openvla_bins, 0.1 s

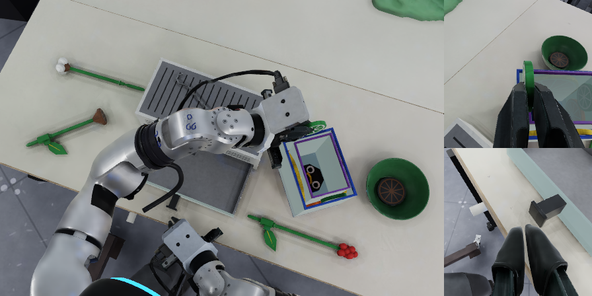R -91 141 788, -55 -52 66, 76 -63 13, 4. L 137 -33 673, 85 -6 52, 25 92 -30, 6. Camera 827, 0 -26 -96

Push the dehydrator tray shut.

128 128 129 126 128 130 11 129 128 128 129 127 128 2
